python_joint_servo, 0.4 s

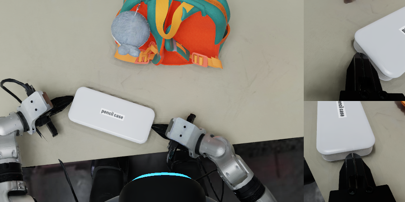R joints -2 -35 24 -33 13 33 33, 201 1 21, 34 83 -44, 92 -39 -1, 0. L joints -10 47 0 22 -26 -6 -68, 269 214 22, 50 -74 -45, -83 -56 0, 0. Camera 115 10 914, 17 0 -99, 1 -100 0
right.servo_j([-0.042, -0.618, 0.418, -0.573, 0.227, 0.572, 0.581])
right.gripper.move(0.000)
left.servo_j([-0.179, 0.826, 0.007, 0.388, -0.453, -0.102, -1.189])
left.gripper.move(0.000)

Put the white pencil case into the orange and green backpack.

right.servo_j([-0.069, -0.623, 0.421, -0.538, 0.226, 0.560, 0.603])
left.servo_j([-0.078, 0.830, 0.017, 0.271, -0.459, -0.089, -1.138])
